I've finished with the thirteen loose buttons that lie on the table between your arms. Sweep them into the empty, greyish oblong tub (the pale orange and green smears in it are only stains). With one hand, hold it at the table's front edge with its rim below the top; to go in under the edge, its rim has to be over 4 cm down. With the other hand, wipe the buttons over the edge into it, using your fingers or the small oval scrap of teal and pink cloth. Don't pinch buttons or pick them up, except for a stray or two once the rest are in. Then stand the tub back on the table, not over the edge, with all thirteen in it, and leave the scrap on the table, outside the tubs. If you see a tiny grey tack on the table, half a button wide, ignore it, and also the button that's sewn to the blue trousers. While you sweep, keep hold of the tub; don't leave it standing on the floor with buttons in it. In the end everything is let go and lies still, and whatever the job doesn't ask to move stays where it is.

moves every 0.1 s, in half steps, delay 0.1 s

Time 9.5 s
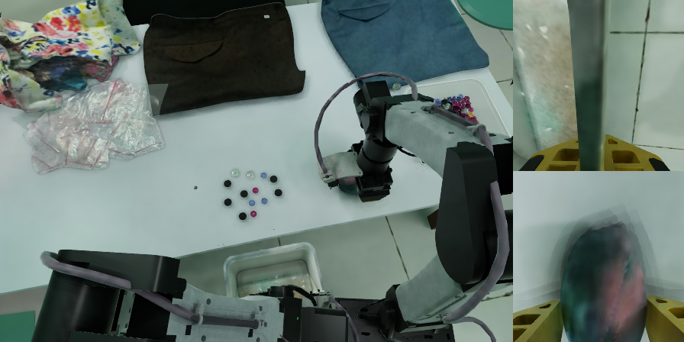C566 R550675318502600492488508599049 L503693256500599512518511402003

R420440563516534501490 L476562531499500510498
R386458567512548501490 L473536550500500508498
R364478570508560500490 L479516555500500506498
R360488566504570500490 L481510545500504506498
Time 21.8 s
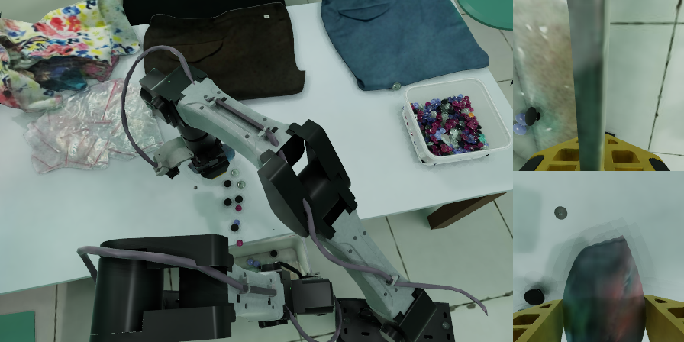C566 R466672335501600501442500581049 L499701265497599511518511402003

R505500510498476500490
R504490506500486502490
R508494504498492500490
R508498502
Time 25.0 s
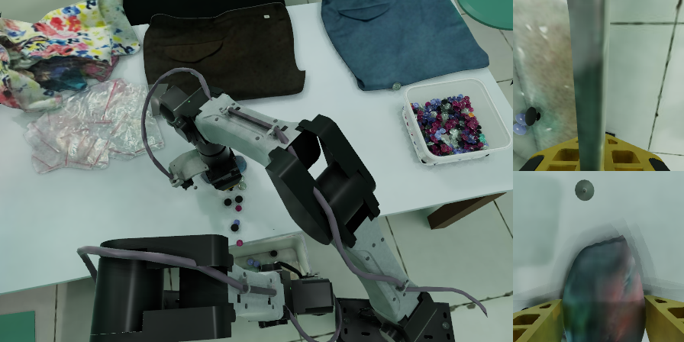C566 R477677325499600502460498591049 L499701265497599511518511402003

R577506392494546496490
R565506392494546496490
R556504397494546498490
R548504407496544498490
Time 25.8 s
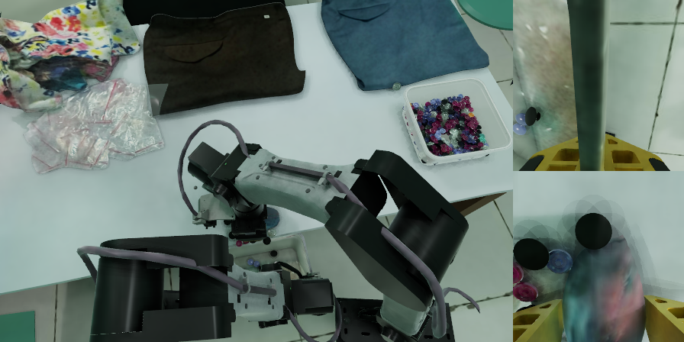C566 R492677298501600501498499600049 L499701265497599511518511402003

R529502424498530500490
R509468452498492500490
R493434482498456498490
R442434527500428502490
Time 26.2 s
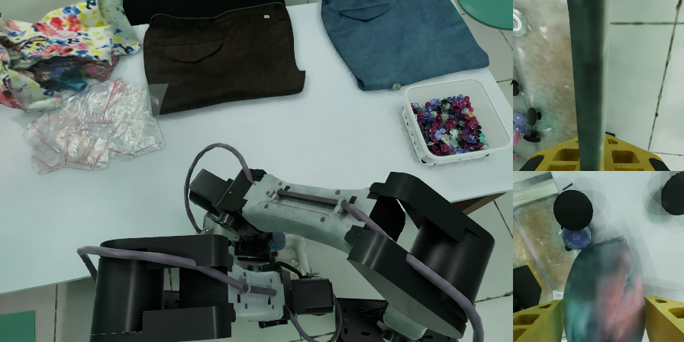C566 R496675289506600498500502600049 L499701265497599511518511402003

R386444565505410512490
R369476572504400508490
R380500565500396498490
R386516563500394498490
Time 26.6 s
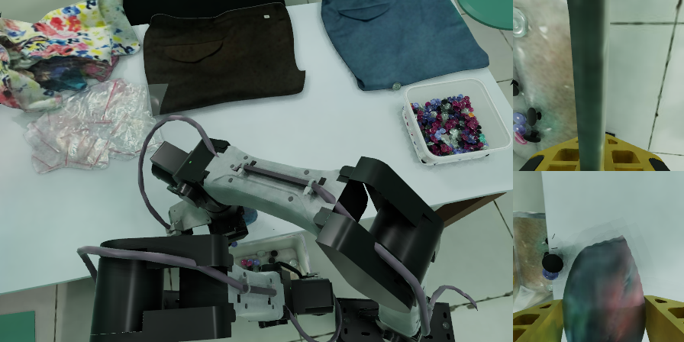C566 R475668301502600501458500591049 L499701265497599511518511402003

R386524561500392502490
R430520536500420500490
R469510512500450500490
R494496498500474500490
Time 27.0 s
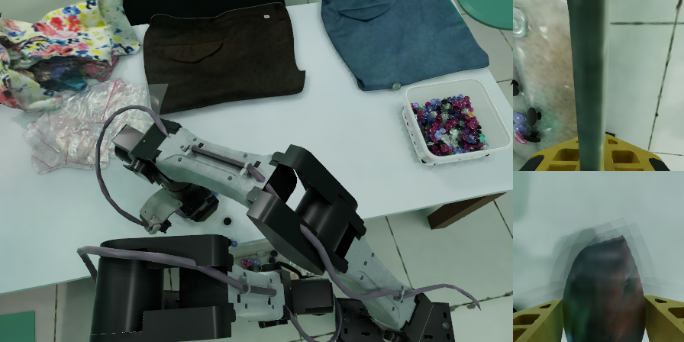C566 R462673309502600501425501566049 L499701265497599511518511402003

R494490498500484502490
R494490498500490502490
R494490496500492502490
R496492496
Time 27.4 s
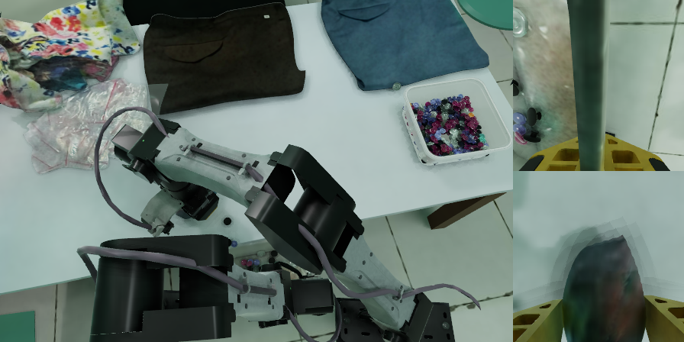C566 R461673309501600501423500563049 L499701265497599511518511402003

R498492496
R498494496
R498494496
R498492496
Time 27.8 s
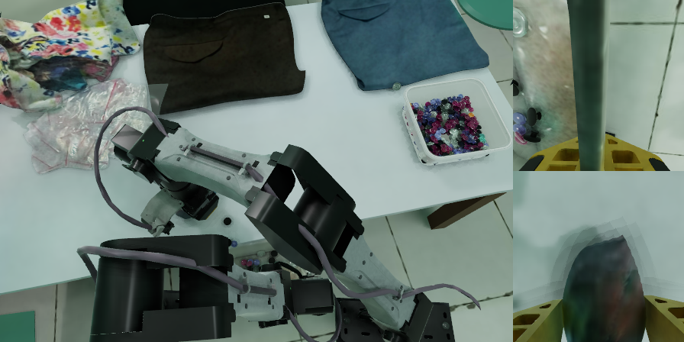C566 R461673309501600501422500563049 L499701265497599511518511402003

R498494496
R498492496
R498494496
R498494496
R498494496
R498492496
R496494496
R496494496
R498494496
R498494496
R498492496
R498494496
R498494496
R498494496
R499510490500496500490
R499526484500492500490
R513530477498488498490
R530532474496484496490
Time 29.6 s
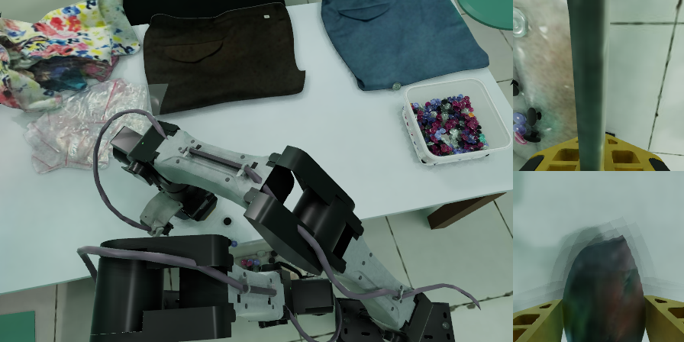C566 R461675308501600501420500560049 L499701265497599511518511402003

R556516467498480498490
R574504460498476500490
R593506455496480494490
R590506461496488496490
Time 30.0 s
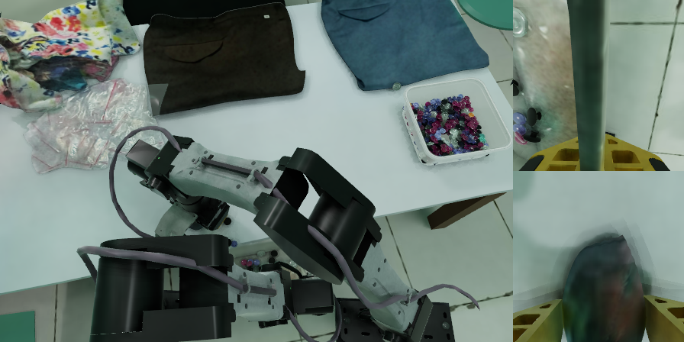C566 R470677302500600501414499551049 L499701265497599511518511402003

R586504465498500496490
R586504467498508496490
R584504471498520498490
R582504471498532498490
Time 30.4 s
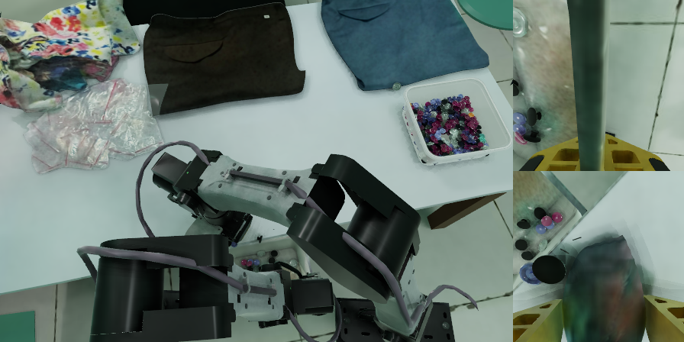C566 R480677297500600501414500552049 L499701265497599511518511402003

R580504467498544498490
R576504464498552498490
R572502462498550498490
R566502464498546498490
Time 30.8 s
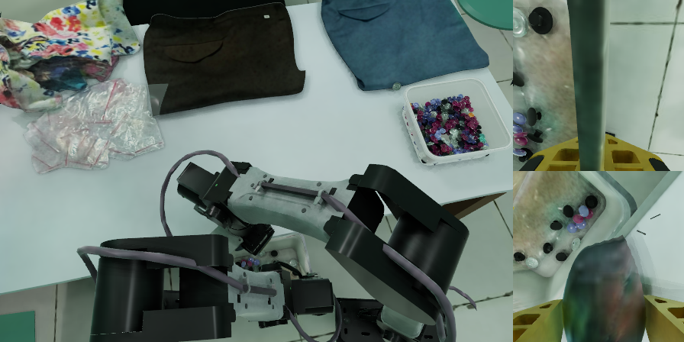C566 R490677292501600501426500567049 L499701265497599511518511402003

R559470481498556500490
R550436501500570500490
R572438538502580502490
R588454569506584506490
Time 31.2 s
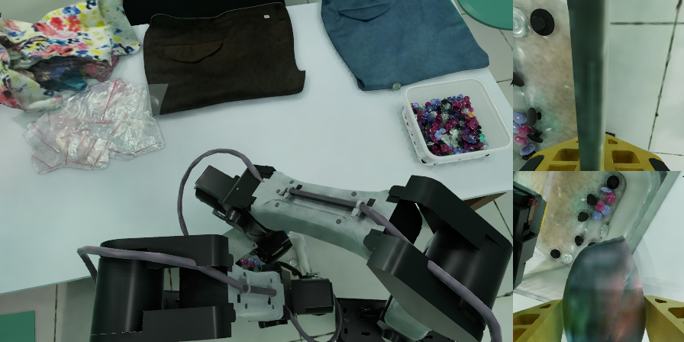C566 R502670293503600499454502589049 L499701265497599511518511402003

R605474586506584506490
R618488579502580502490
R624498569500578500490
R624502563498576500490
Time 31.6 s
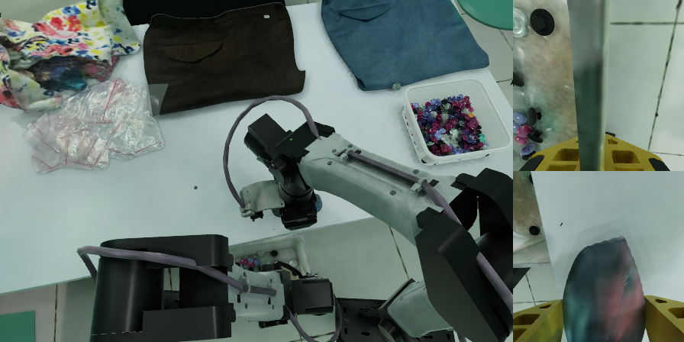C566 R517668308500600501491499600049 L499701265497599511518511402003

R619500559498574500490
R609500557498574500490
R566500534498550500490
R529500518500528500490
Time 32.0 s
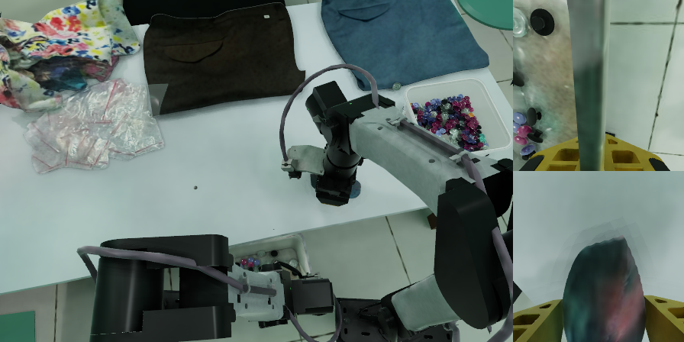C566 R536668318501600500529500596049 L499701265497599511518511402003

R508498504500512500490
R504498504500508500490
R502498504500506500490
R502498504
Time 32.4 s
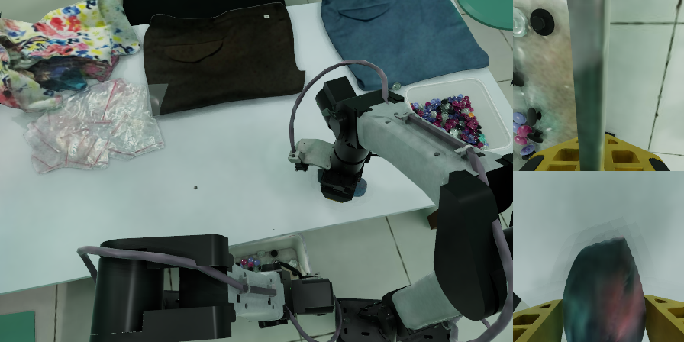C566 R536668318501600500531500595049 L499701265497599511518511402003

R502498502
R502498502
R502498502
R504498502
R504498502
R502498502
R502498502
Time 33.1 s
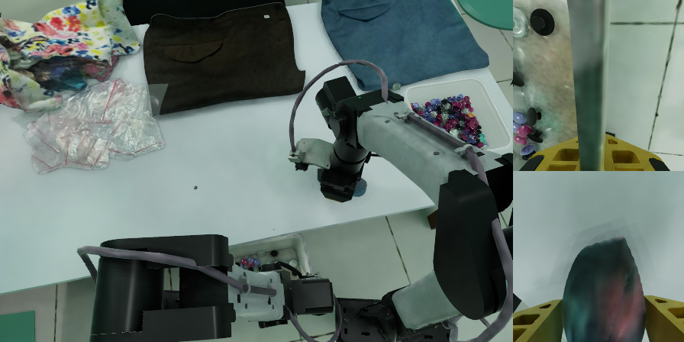C566 R536668318501600500532500595049 L499701265497599511518511402003

R502498502
hold
hold
hold
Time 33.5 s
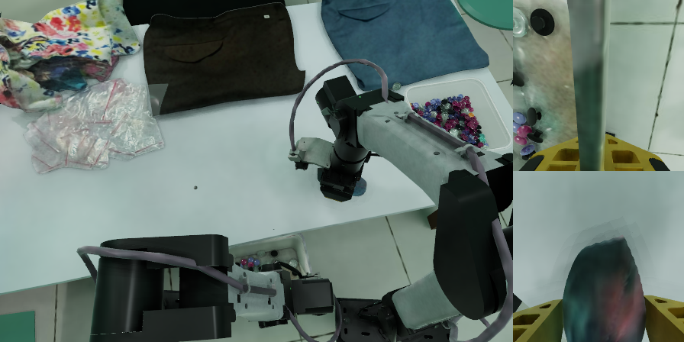C566 R536668318501600500533500594049 L499701265497599511518511402003

hold
R502512500 L506500470
R500526500 L512500439
R502538498 L512480439
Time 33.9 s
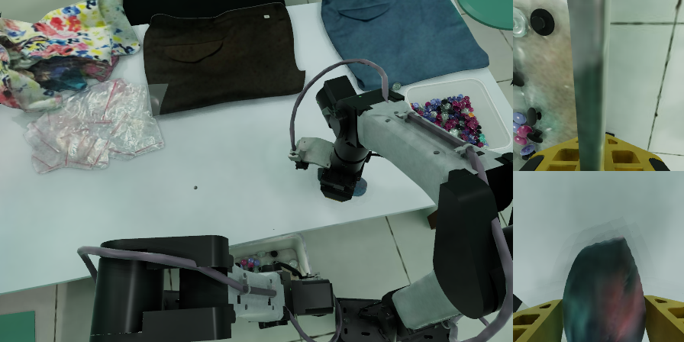C566 R536669319500600501534499594049 L499701260495599511515512402003

R502548492 L513460455
R505550482 L514418475500494496498
R507546478494500500490 L525378481499496490498
R507536478 L535354486499498484498
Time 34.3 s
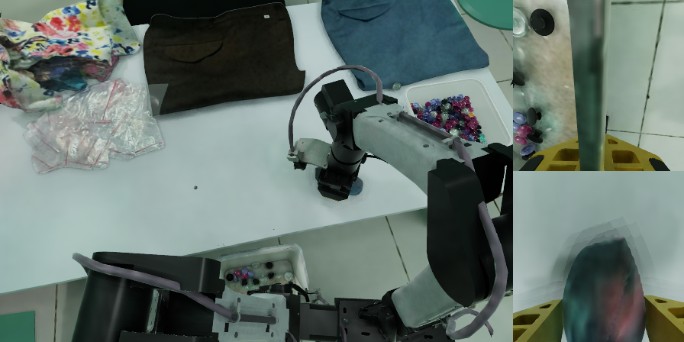C566 R535674320500600502534498594049 L497691257489599512516514402003

R505530478 L537350488499500482498
R505524480494498498490 L528356496499500486498
R503520480494498498490 L522360503499500486498
R503514480494498500526 L514388537499502486498
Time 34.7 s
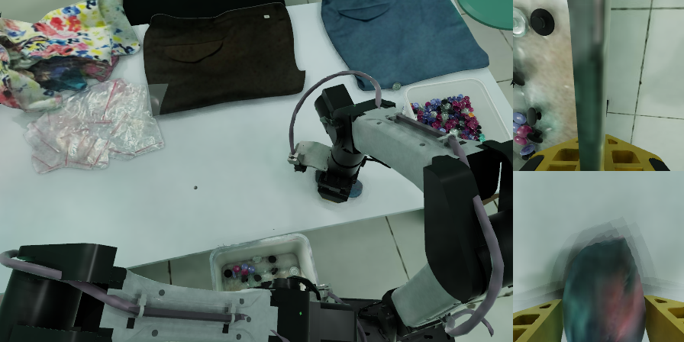C566 R536675320500600501534499594051 L499665258492599511518513402003

R503510482496498500526 L506412570499502488498
R503508482496498500522 L490450606500504492498
R503508482 L481474623500508494498
R503480482 L474488631500514494498
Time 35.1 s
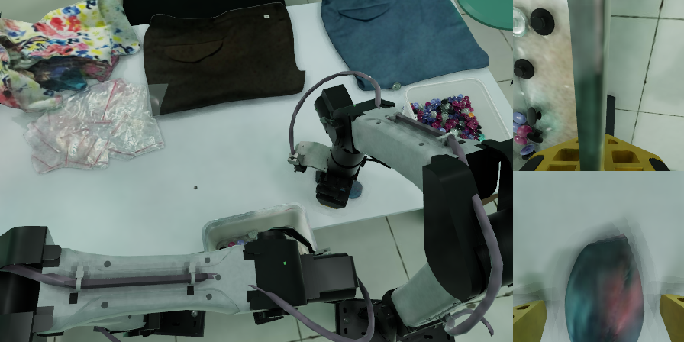C566 R536675320500600501534499594075 L497658273494599510524511404003

R503450484 L468494632502518496498
R500412494502498500519 L473504619502520496498
R495380514512498505519 L476514605502520498498
R493382518514500505509 L486534575500520500498
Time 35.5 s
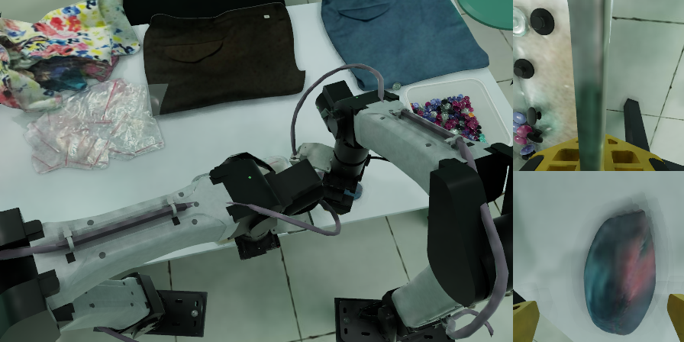C566 R537666316502600494534505594093 L491659294496599511525511404003

R495398514514500505500 L491546550498518502498
R496438508510498503500 L495548520498516502498
R498466504508498502500 L490548501496510504498
R498482502506498502500 L492538494496508504498
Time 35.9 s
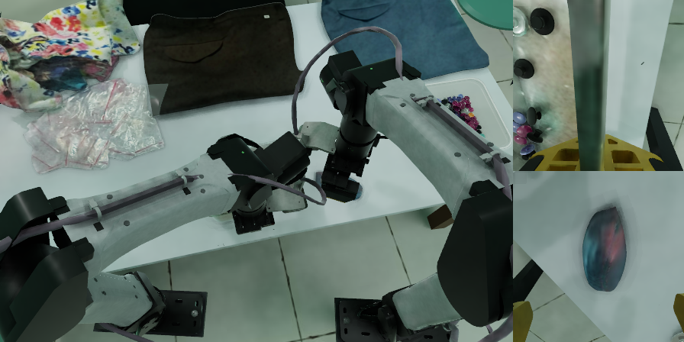C566 R536654318501600497534502594093 L491665301497599512519512403003

R498486500506498502500 L494530494496504502498
R498486500506498502500 L494520494
R498486500506498502500 L494512494
R498486500506498502500 L496504494498502502540
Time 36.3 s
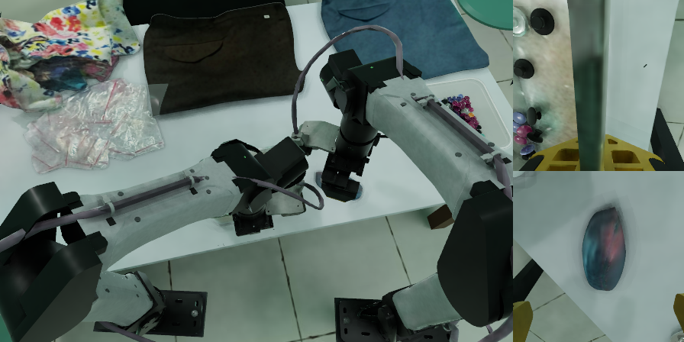C566 R536654318501600497534502594093 L491668301497599512518512402003

R498486500506498502500 L496500494498502502540
R498486500506498502500 L496498494498502500524
R498488500506498502500 L498496496
R498492500 L500466492
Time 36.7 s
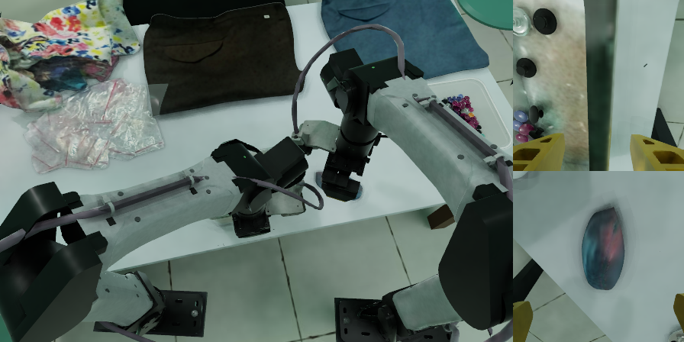C566 R536653318501600499534501594093 L491668301497599512518512402043

L501436488
L514396493502502494533
L524372497507502488533
L524378497507502488534
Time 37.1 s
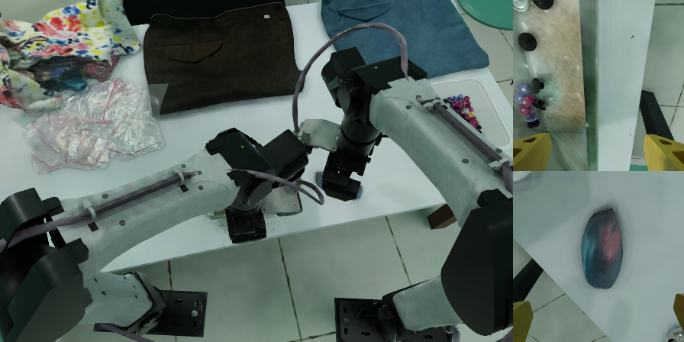C566 R536653318500600500534500594093 L488655299492599508518509402075

L522394493507500488520
L518436493505500490509
L516466495505500490500
L510482495502500494500
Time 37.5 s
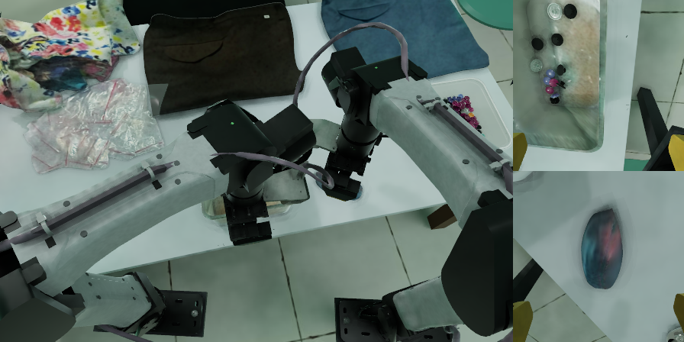C566 R536652318500600500534500594093 L490644299495599510518510402093

L510484493502502494500
L510486495502502494500
L510486495502502494500
L510486495502502494500
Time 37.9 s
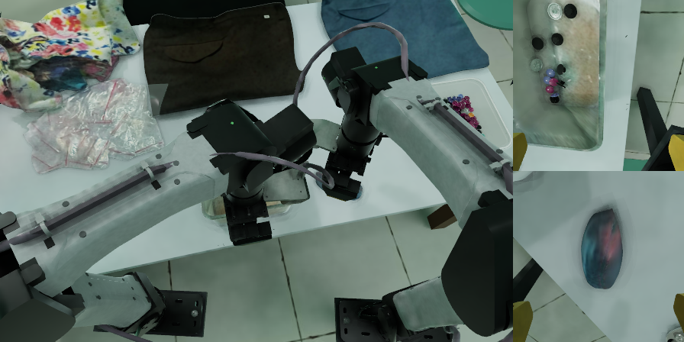C566 R536652318500600500534500594093 L490644299494599509518510402093

L510486495502502494500
L510486495502502494500
L510486495502502494500
L508488496502500494500
L504490496
L502494498
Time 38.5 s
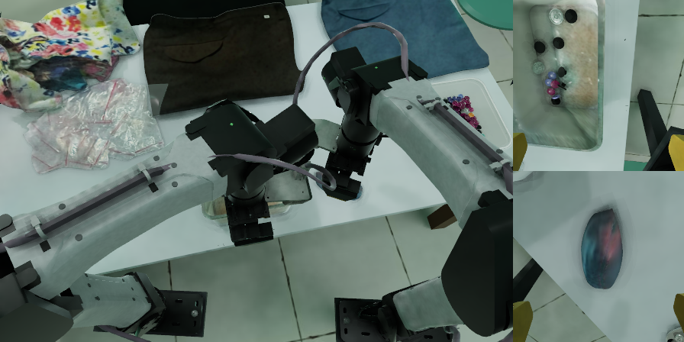C566 R536652318500600500534500594093 L491643299496599511518511402093

L502496498
hold
hold
hold
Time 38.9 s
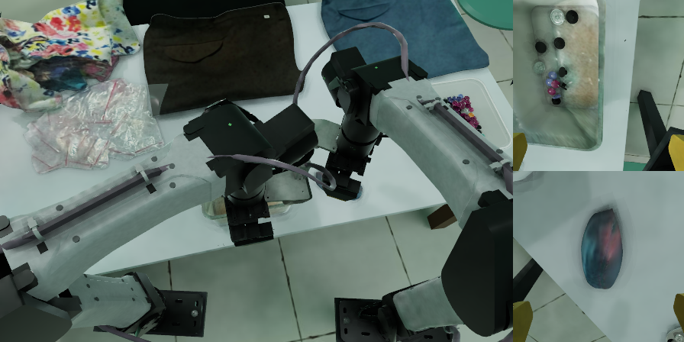C566 R536652318500600500534500594093 L491642299496599511518511402093

hold
hold
hold
hold
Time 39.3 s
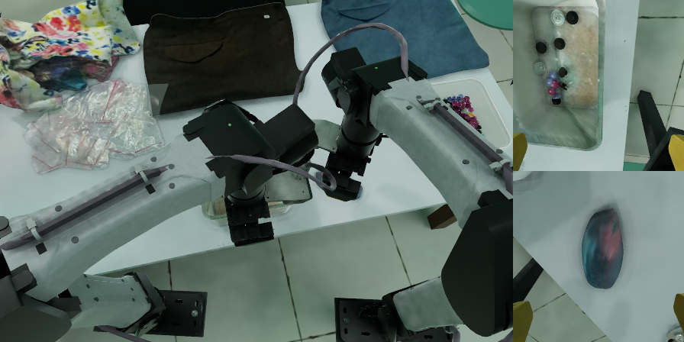C566 R536653318500600500534500594093 L491642299497599511518511402093

hold
hold
hold
hold
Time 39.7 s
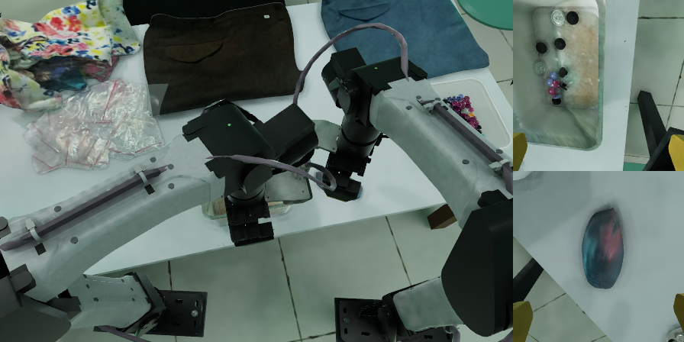C566 R536653318500600499534500594093 L491642299497599511518511402093

done
